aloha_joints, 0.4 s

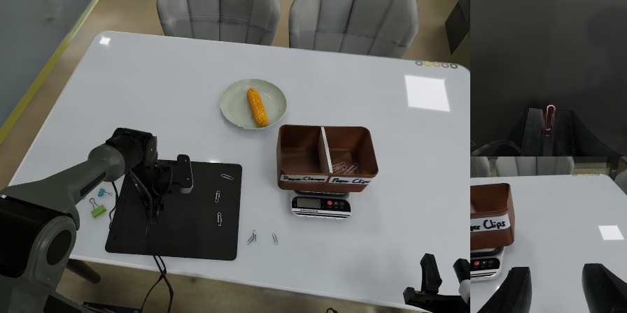R joints -1 14 -8 -9 17 10, 191 -289 177, 95 0 -32, 1 -100 3, 36. L joints -8 96 -54 -3 55 69, 271 263 45, -5 0 -100, -96 -28 5, 5. Camera 4 35 733, 52 9 -85, 18 -98 0
[-0.147, 1.684, -0.940, -0.057, 0.956, 1.201, 0.06, -0.012, 0.239, -0.146, -0.155, 0.305, 0.168, 0.43]

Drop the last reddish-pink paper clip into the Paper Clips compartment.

[-0.147, 1.663, -0.955, -0.054, 0.972, 1.195, 0.02, -0.012, 0.239, -0.146, -0.155, 0.305, 0.168, 0.43]
